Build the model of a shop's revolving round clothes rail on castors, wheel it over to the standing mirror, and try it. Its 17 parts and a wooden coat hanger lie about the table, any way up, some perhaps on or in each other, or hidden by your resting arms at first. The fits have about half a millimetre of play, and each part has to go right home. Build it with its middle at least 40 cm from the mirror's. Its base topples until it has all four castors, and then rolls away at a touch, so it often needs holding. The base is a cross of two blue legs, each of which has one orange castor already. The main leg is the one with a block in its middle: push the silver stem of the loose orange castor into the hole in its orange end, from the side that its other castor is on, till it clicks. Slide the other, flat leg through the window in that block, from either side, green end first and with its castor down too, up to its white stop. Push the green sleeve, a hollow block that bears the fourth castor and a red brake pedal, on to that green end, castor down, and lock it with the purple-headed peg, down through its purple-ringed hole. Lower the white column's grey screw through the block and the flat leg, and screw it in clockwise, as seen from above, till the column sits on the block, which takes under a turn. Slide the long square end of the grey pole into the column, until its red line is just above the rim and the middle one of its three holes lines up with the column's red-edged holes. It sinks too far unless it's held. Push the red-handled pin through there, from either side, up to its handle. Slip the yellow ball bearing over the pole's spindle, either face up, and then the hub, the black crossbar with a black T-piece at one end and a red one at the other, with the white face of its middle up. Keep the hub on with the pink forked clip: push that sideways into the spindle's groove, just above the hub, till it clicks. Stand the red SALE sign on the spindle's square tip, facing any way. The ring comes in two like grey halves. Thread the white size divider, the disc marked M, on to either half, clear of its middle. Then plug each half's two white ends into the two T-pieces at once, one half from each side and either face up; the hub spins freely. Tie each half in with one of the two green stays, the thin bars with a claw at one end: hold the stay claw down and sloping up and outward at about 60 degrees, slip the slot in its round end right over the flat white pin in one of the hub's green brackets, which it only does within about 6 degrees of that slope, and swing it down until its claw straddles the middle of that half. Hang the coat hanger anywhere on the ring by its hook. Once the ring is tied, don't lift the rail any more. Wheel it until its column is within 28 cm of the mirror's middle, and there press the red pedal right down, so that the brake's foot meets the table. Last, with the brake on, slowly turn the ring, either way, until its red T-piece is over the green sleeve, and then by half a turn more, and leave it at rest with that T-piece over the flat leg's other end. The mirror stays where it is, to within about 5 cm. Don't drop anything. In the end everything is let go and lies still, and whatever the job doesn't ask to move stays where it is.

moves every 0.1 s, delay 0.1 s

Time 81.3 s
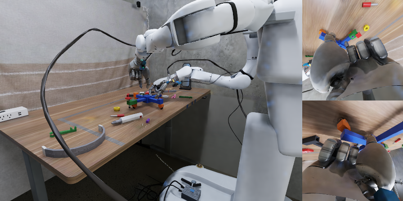C516 R506574527469589467572500431024e642542506 L491548475512599503427507568040e531487356

L505528437516478488495
L510530435522474487494e591551452
L508540422524466489500e610561450
L503551403523459491500e625557450
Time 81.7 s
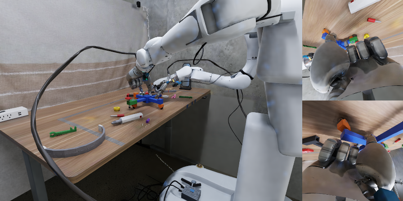C516 R506574527469589467572500431024e642542506 L495553467522595523419504559034e546485344

L497561390517457495500e623542457
L497568390510459497500e609527469
L503551423502474497500e567509484
L507522470499492498500
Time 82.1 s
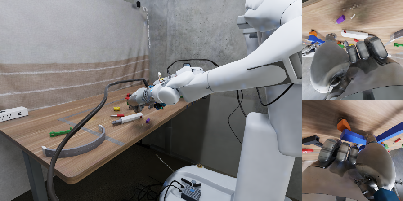C516 R506574527469589467572500431024e642542506 L495571440511586549402501520034e576501334

L497496498
L496497498
L497499498
L497499498
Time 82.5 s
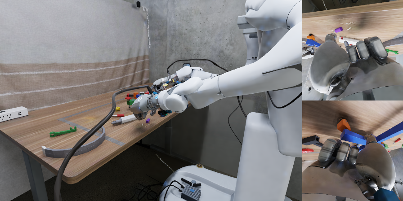C516 R506574527469589467572500431024e642542506 L496573436509586550401501517034e581501333

L498499498
L498499498
L498499499
L497499499
L497500498
L497500498
L497500498
L497499499
L497499499
L497499499
L497499499
L497499499
L497499499
L498500499
L498500499
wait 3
L501509506500502499500
L501516512500503499500
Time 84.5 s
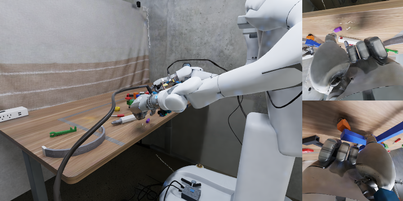C516 R506574527469589467572500431024e642542506 L496574436509587549402501517034e581501333

L502513511
L503511509500502499500
L502512509
L502512508
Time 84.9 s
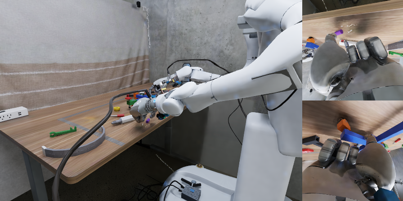C516 R506574527469589467572500431024e642542506 L496579440512587549402502520034e577504335

L502507505
L502506504
L502507504
L503508504
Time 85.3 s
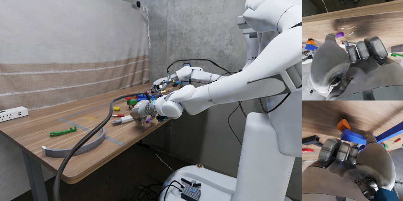C516 R506574527469589467572500431024e642542506 L496581442512587549402502521034e576506336

L502508504
L502507503
L501505502500500500493
L501503501500500500493
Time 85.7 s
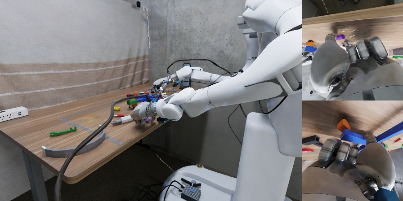C516 R506574527469589467572500431024e642542506 L497584443512587549402502521032e576507338

L501502501500500500491
L501502500500500499493
L501502500500500499481
L501502500500500500483
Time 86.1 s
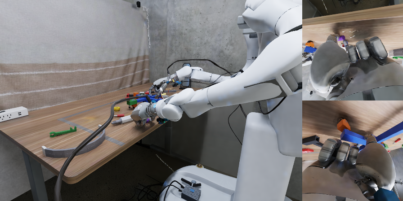C516 R506574527469589467572500431024e642542506 L496584443512587548402502521015e575508338

L502501500500500500492
L502501500500500499492
L502501500500500499492
L502501500
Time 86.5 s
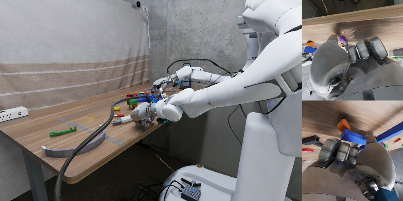C516 R506574527469589467572500431024e642542506 L496585443512587548402502520012e575507338

L502501500
L502501500
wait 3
L499485501499501501492
L498468503498502502492
L493451510495505507492
L492445515492507510492
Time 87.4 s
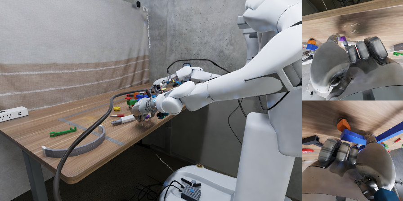C516 R506574527469589467572500431024e642542506 L496577444512588545403502522012e574504336

L489439524487510514492
L488437529484513518492
L486438536482517521492
L484443539480518522492
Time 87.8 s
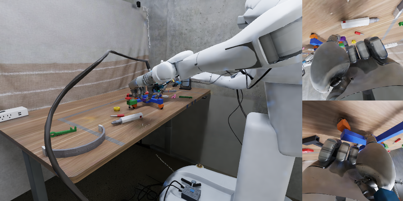C516 R506574527469589467572500431024e642542506 L493556452499597525408489538012e563493336

L482451541479518524492e436450530
L482460542478519525492e444481534
L483475540477519524492
L481481546474521527492e460558549
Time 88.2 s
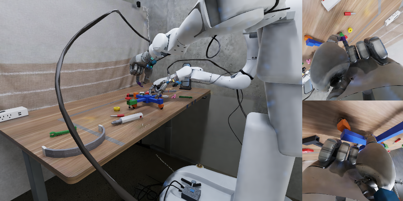C516 R506574527469589467572500431024e642542506 L487541464474597500424479561012e542481346

L480486557471524531492e455562564
L478492563469526533492e452552575
L480503560471524530492e458536573
L485512550477519524492
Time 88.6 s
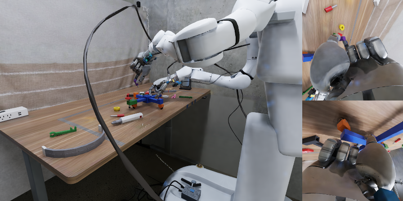C516 R506574527469589467572500431024e642542506 L480541479441578481450483585012e532499362

L490522533484513516492
L493529523487510511492
L495531517489508509492
L496530514492507507492
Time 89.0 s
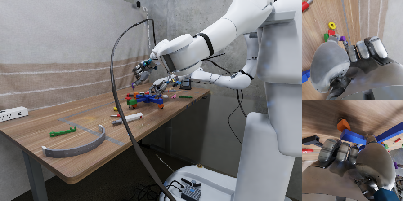C516 R506574527469589467572500431024e642542506 L475549492420556478469494595011e525505379

L498528508495504504492
L499525504496502502492
L501515502
L501506501
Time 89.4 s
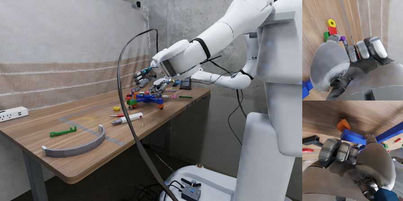C516 R506574527469589467572500431024e642542506 L474559495416550478474499597011e525508384

hold
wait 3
L500502500501500500492
L500506500502500499492
L500507498
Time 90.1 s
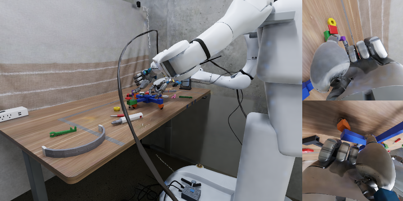C516 R506574527469589467572500431024e642542506 L474560496416551479475498597011e526509384

L499505497
L499502498
L500501499
hold
L500504499
L500507499
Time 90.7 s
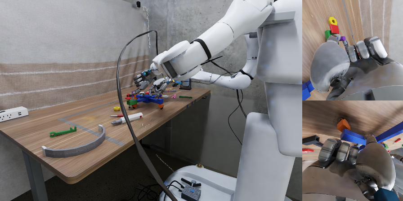C516 R506574527469589467572500431024e642542506 L474562496417551479475498597011e526509383

L501507499
L501507499
L501507500
L501508499
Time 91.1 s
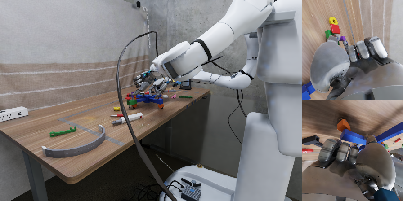C516 R506574527469589467572500431024e642542506 L474563496416551480475498597011e526510383

L500500500500500500492
L500500500
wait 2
L501501500498500501492
L502501500496500503492
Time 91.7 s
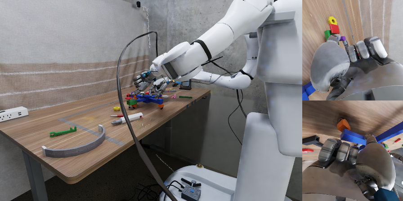C516 R506574527469589467572500431024e642542506 L474563496416550479475498597011e527510384

L502502500500500503492
L502502499504500502492
L501504497505500499492
L501504497505500496492
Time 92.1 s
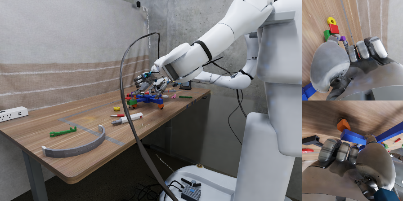C516 R506574527469589467572500431024e642542506 L474563496414548480475495597011e527511383

L500503497501500494492
L500503498497500493492
L500503500494500497492
L500502501493500500492
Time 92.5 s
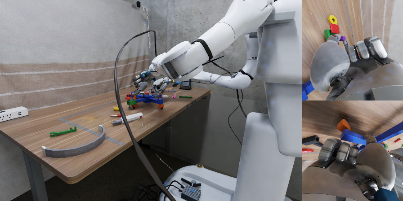C516 R506574526469589467573500431024e642542506 L473563496418554481475496597011e527510383

L501502500497500502492
L501503498502500503492
L502503497503500502492
L503504498
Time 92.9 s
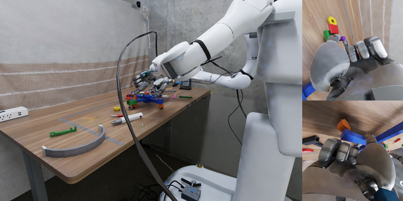C516 R506574526469589467573500431024e642542506 L473563496416550479475497597011e526510384

L502504499
L502504499
L500500500
hold
hold
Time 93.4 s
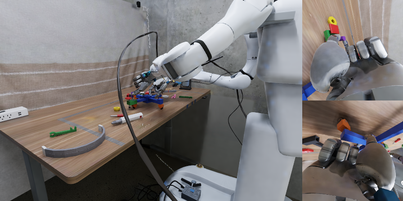C516 R506574527469589467573500431024e642542506 L473563496416550480475496597011e527510384

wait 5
L500503500
L500506500
L500507500
L500500500
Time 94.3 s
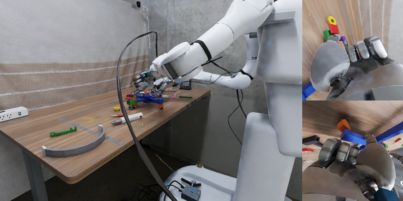C516 R506574527468589467572500431024e642542506 L473563497416550480475496597011e527510384

L500500500
hold
hold
hold
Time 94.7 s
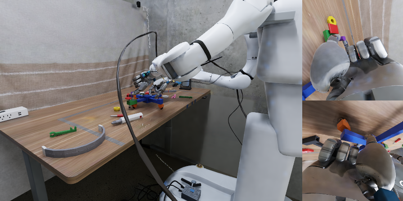C516 R506574527468589467572500431024e642542506 L473563497416551480475497597011e527510384

hold
L502500499502499499492
L505500497504499498492
L506500496504499497492
L506499496503498497492
L503498497
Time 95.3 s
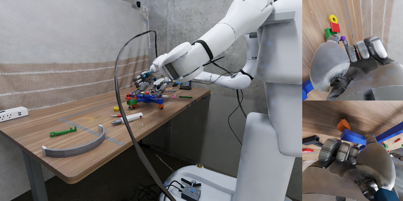C516 R506574526469589467573500431024e642542506 L474563496418554481473493596011e527510382

L501499499
hold
hold
L499502499
L499505499
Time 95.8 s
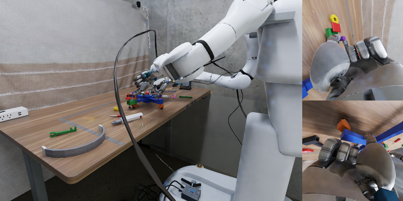C516 R506574526469589467573500431024e642542506 L475563496419555481472493596011e528510382

L500506499
L500500500
hold
hold
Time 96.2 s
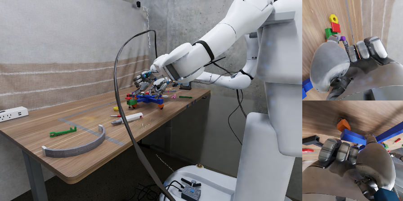C516 R506574527469589467572500431024e642542506 L475563496419555481472492596011e528511382

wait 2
L499501501
L498500501
L499500501
L500499502
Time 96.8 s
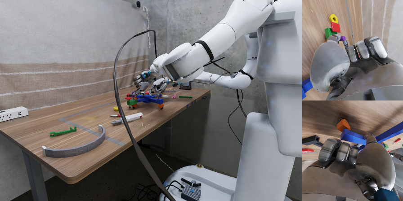C516 R506574527469589467572500431024e642542506 L474563496419555480472493596011e528511382

L502499501
L503499501
L502499501
hold
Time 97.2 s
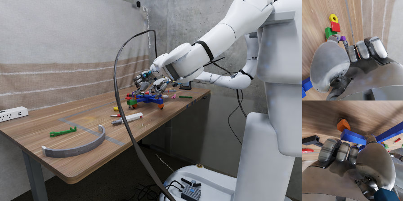C516 R506574527469589467572500431024e642542506 L475563496419555480472493596011e528511382

hold
hold
L500500500
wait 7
L501500499
L502500498
L501500497
L499500497
L498500498
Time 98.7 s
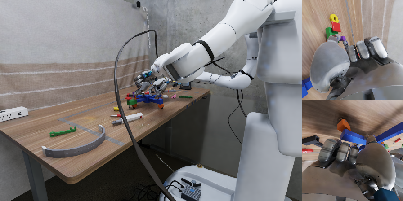C516 R506574527469589467572500431024e642542506 L476563496419555481472492596011e528511382

L497500498
L497500498
L497500498
L498500499
